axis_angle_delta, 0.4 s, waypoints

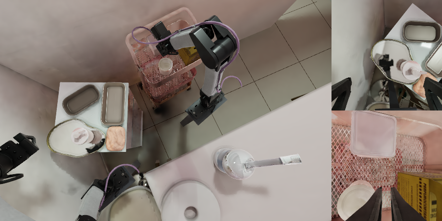R 376 -366 133, 39 -34 -85, -14 -94 31, 11. L 272 349 422, 45 -3 -89, -3 -100 1, 90. Camera 2 -3 969, 12 -14 -98, -65 -76 3

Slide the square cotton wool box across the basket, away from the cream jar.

right position: 4.7 3.6 -4.3; rotation: -0.55 -0.83 0.03 11.9; gripper: 0.6
left position: 0.0 0.0 0.0
